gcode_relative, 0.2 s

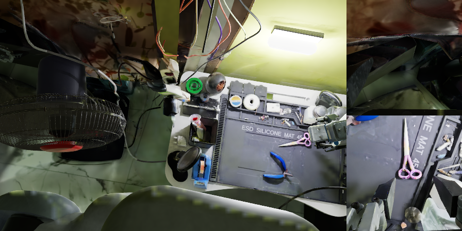R 348 -339 74, 4 10 -99, 92 39 7, 50. L 424 564 161, 50 -30 -82, -51 -86 0, 101. Camera 107 36 974, 23 5 -97, 21 -98 0

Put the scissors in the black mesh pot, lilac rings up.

T1 G91 G1 X2.0 Y-4.7 Z-4.0 A-2.6 B-0.6 C0.7 S51.7
